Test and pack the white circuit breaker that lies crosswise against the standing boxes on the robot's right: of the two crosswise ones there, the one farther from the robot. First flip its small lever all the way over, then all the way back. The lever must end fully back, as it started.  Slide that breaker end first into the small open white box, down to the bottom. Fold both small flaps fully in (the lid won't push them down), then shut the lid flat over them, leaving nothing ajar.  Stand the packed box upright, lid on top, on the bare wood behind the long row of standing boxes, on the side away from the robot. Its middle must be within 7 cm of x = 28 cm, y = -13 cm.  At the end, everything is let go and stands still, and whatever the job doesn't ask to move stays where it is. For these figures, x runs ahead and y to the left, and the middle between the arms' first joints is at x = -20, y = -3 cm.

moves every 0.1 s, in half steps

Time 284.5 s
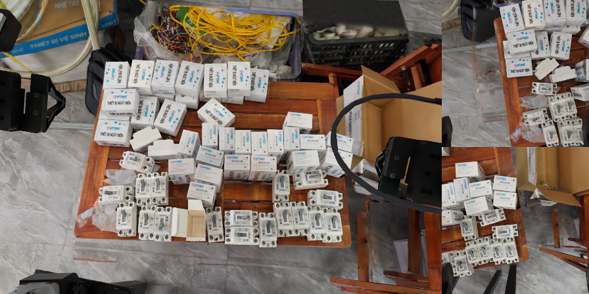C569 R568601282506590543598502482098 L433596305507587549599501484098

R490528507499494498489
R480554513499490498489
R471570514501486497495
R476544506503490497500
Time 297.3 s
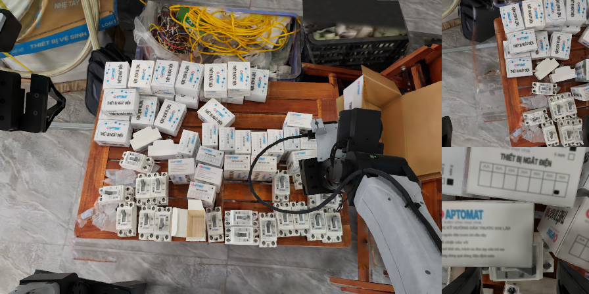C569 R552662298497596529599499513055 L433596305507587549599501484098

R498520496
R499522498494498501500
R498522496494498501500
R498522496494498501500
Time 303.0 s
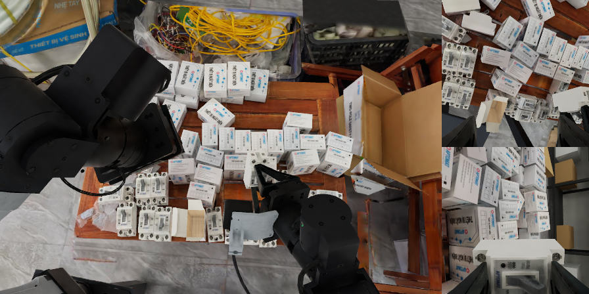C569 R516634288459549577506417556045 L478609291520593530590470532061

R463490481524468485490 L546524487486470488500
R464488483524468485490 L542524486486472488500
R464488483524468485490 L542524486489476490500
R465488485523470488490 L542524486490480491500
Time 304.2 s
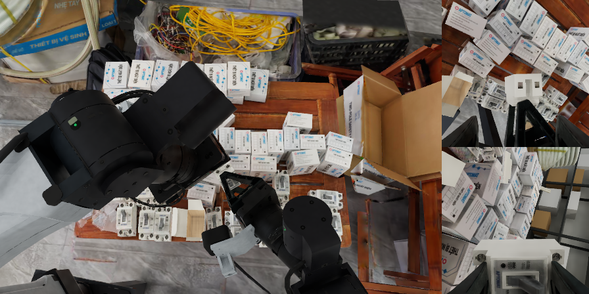C569 R503633284441543568470410531045 L493615287525593526579465550059

R474492485517478495490 L514522498
R481492486514484496490 L509518501
R487494486508488499490 L504514500
R491492489507492501490 L503512501
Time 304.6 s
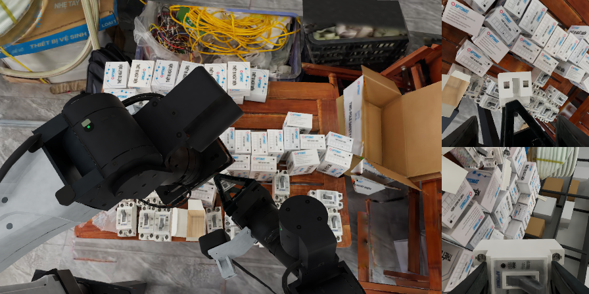C569 R501633284438542566465410524045 L495617287525593525579465551059

R493492490506494504490 L503512501
R493492490506494504490 L502510499
R493492490506494504490 L502510499
R493492490506496504490 L502512499
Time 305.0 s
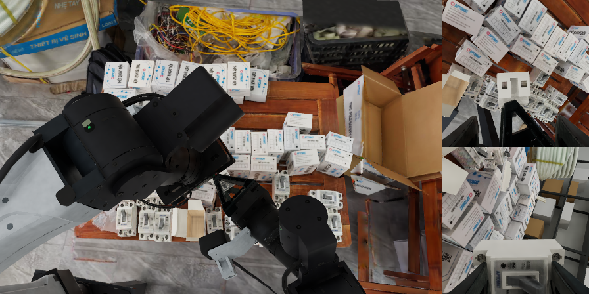C569 R501633283437542565465410524045 L495617287525593525579465551059

R494492492506496504490 L500512500
R496492491506496504490 L500512500
R496492491506496504490 L503510501
R496492491506496504490 L503508501
R496492491506496504490 L503508501
R497492493506496504490 L503508501
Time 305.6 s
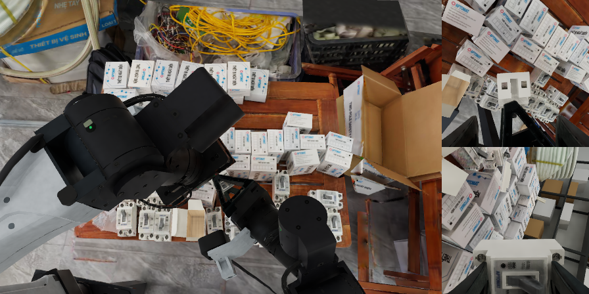C569 R500633283437542565464410524045 L495617287525594525579465551059

R497492493506496504490 L503508501
R497492493 L503508501
R497490493 L501508502
R497490493 L498506501
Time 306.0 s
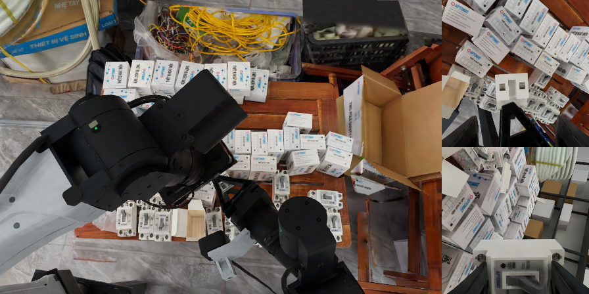C569 R500634283436541565465409523045 L495618287524594526579466551059

R498490494 L498504501
R498490494
R498490494
R498496496503498501490 L502518504495500504500
R500500500500500500490 L505532507491502508500
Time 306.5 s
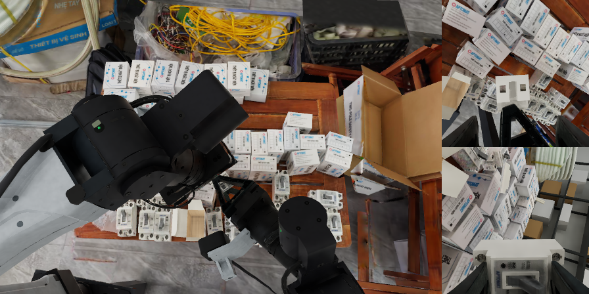C569 R500634283436541565465409523045 L496619287523594525579467551059

L507542510490502511500
L504538509489504509500
L503528507492504506500
L502516504494504502500
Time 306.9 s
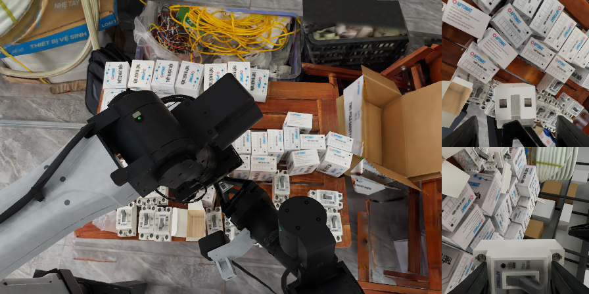C569 R500634283436542565464409523045 L497625288517596520581474552059

L500514504494504502500
L500516504494504502500
L501520506493504503500
L501520506493504503500
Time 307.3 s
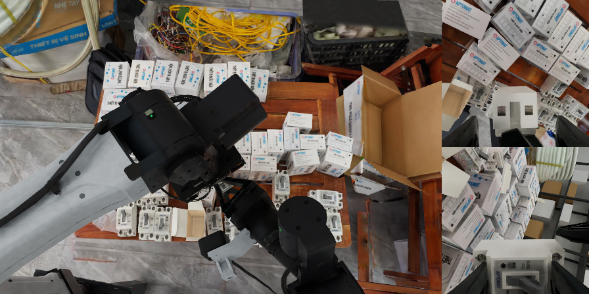C569 R500634283436542565464409523045 L497627288515597518582477552059

L499520507493504503500
L499514507494504501500
L498508505
L497502503
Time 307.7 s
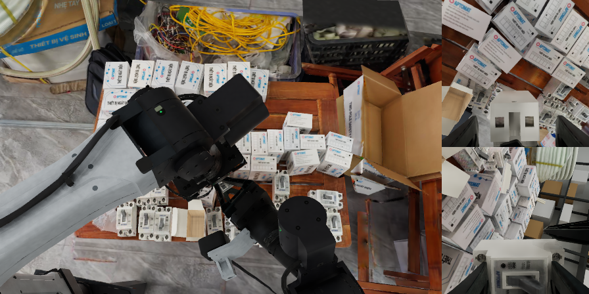C569 R500634283436542565464409523045 L498629289514598517583479552059

L497502503497502499460
L497502503497502499460
L497502503497502499479
L497502503497502499486
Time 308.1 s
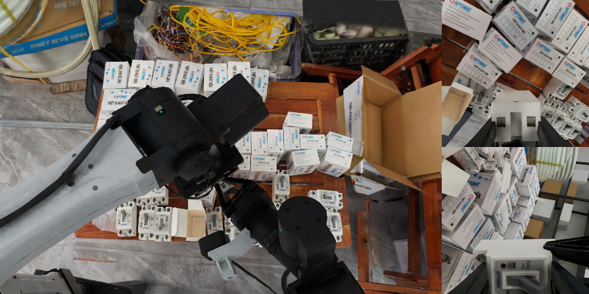C569 R500634283437542565464409523045 L498629289514598517583479552030

L497502503497502499486
L497502503497502499486
L497502503
L497502503
L497500503
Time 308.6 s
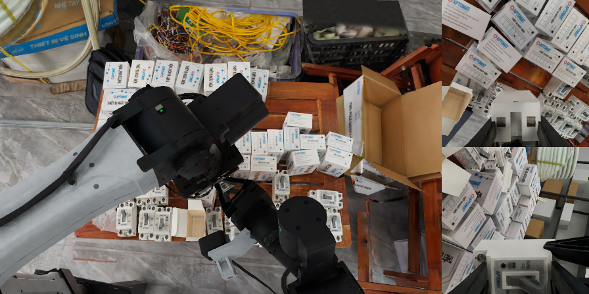C569 R501634283437542565464410524045 L498629289515598516583479551030

L497500503
L497500503
L497500503
L497498503
L497498503
L497498503
L497498503
L497498503
L497498503
L497500503
R500498500500500500514
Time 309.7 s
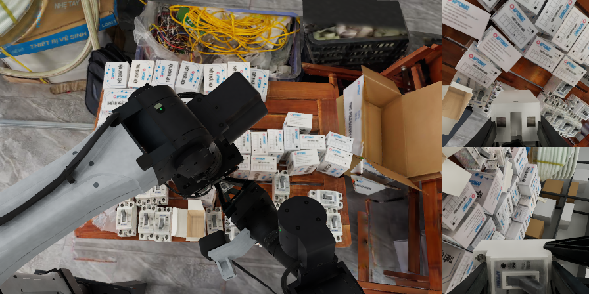C569 R501634283437542565464410524045 L498629289515598515583479551030

R500500500500500500514
R505498496500500500510
R513508494 L504496494
R517508493494504496500 L504496494
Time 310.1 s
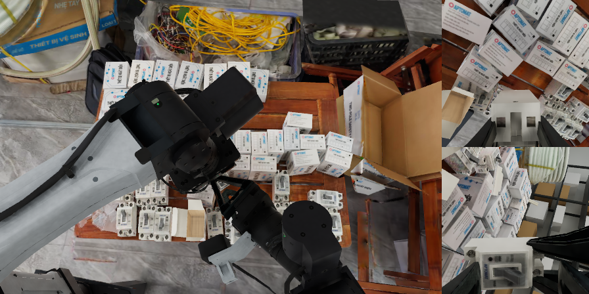C569 R500631281434538565466408520058 L497630290515598515584480551030

R520514491493504494500 L504496494
R521522498491506493495 L503496497
R520528500490506491495 L503496497
R518536501487506490500 L503496497
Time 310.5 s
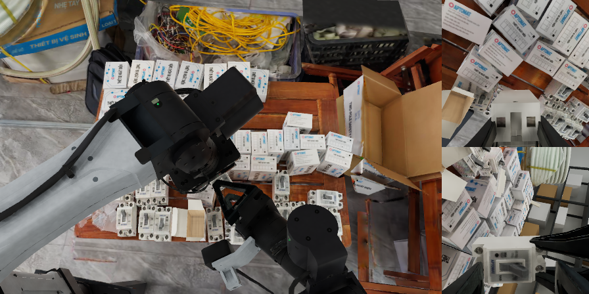C569 R501631280434540564466409521053 L497630290515598515584480551030

R519536503487506490493 L503496497
R519538503485506491493 L503496497
R519540503485506491500 L503496497
R516534502488506492500 L503496497
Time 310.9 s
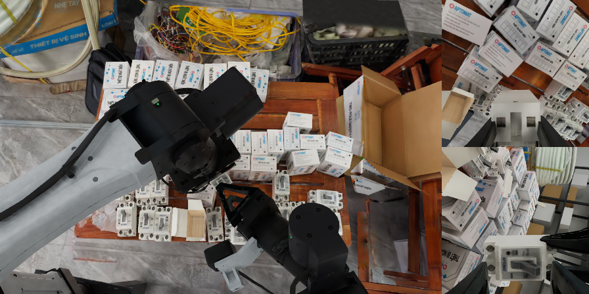C569 R502633279434542563465409524047 L497630290514598515584480551030

R514530503490506491470 L503496497
R513530505490506491470 L503496497
R513530505490506491486 L504496494
R513526505492506492500 L503496497
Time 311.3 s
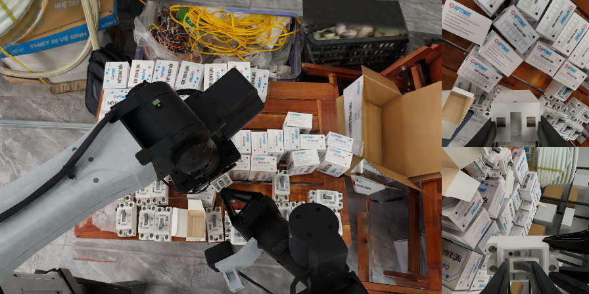C569 R502633279434543562465410525017 L497630290514598515584480551030

R513526505492506492500 L503496497
R513526505492506492500
R513528505491506493500
R513526505491506493500
R513526505491506493500
R513526505492506492500
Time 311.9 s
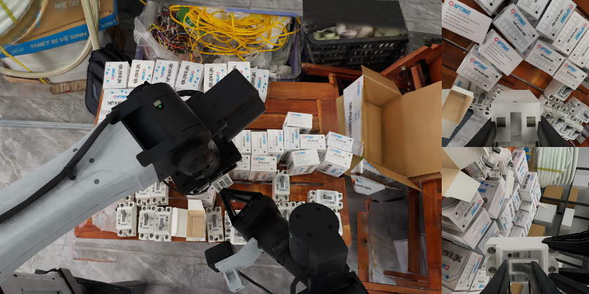C569 R502633279434543562465410525017 L497630290514598515583480551030

R513526505492506492500
R513526505492506492500
R514528507491506493500
R513528505491506493500
R513526505492506492500
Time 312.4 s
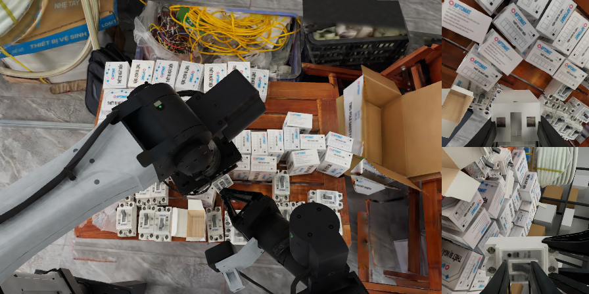C569 R502633279434543562465410525017 L497630290514598515583480552030

R513526505492506492500
R513528505492506492500
R513528505491506493500
R513528505491506493500
R508518503494504496534
R505510502497502497534
R503508501499502498516
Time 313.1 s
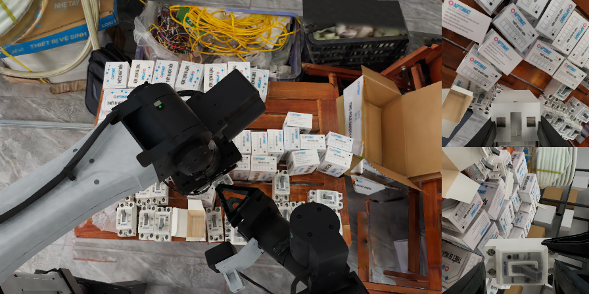C569 R502633279433542561465410524050 L497630290514598515583480552030

R503504503
R506510508
R508518514496506495500
R508522518495508493500
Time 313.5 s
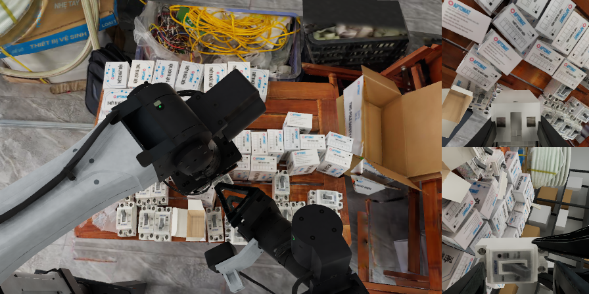C569 R502631279432539562466408521051 L497630290514598515583480552030

R509524520497510493500
R510526518494510492500
R513526514492510492500
R514526512492510492500
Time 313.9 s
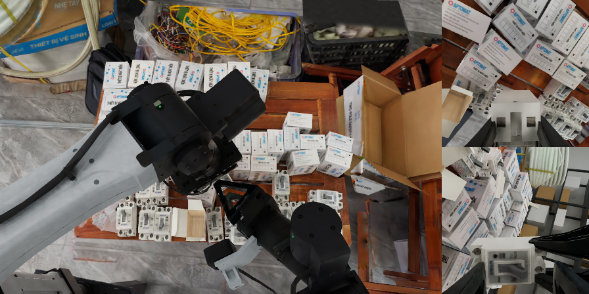C569 R501631280432539563466408520051 L497630290514598515583480552030

R514526512492510492500
R514526512492510492500
R514526512492510492500
R514526512492510492500
R514526512492510492500
R510520509495508493500
R509514505496506495500
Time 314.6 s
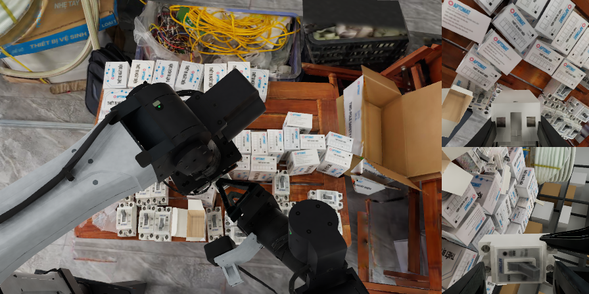C569 R502632281435541564465409523051 L497629290515598515583479552030

R505510502
R503508501
R502508499
R502508499
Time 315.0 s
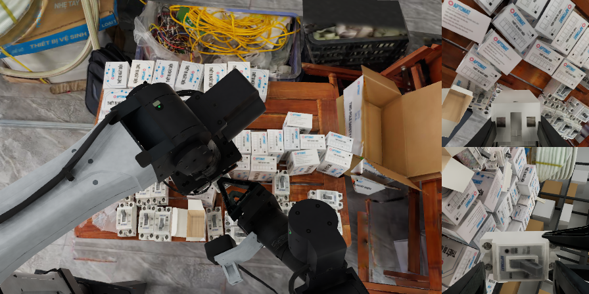C569 R503633282436542565465409524051 L497629290515598515583479552030

R502506499
R502506499
R502506499
R502506499
R501506497
R501506497
R502506499
R504512498495500498500
R505518496492500497500
R505518496492500497500
R505518496492500497496
R507520497492500497500
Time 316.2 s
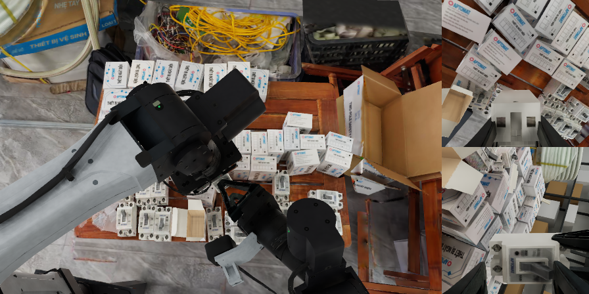C569 R503635281437544563464411526048 L497629290515598515583479552030

R507520497492500497500
R506516498495500498469
R503512497495498498470
R503510497495498498486
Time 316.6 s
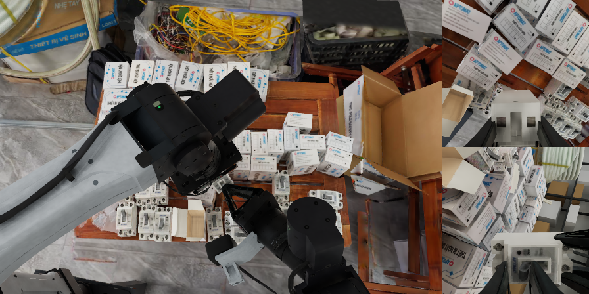C569 R503635281437545563464411527018 L497629290514598515583480551030

R505514496
R505514496495500498500
R506514498
R505516496495500498500
R505516496495500498500
R505516496495500498500
R505516496495500498500
R505516496495500498500
R505516496495500498500
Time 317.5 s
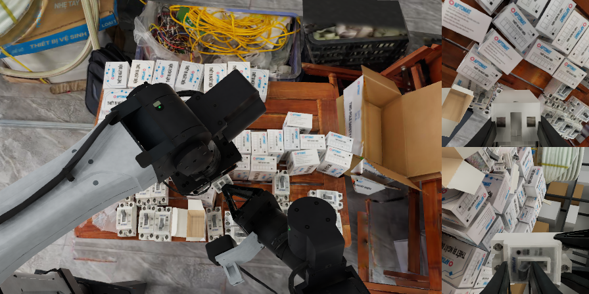C569 R503635281436545563464411527017 L497629290514598515583480551030

R505516496495500498500
R506514498495500498500
R504514498
R504512498
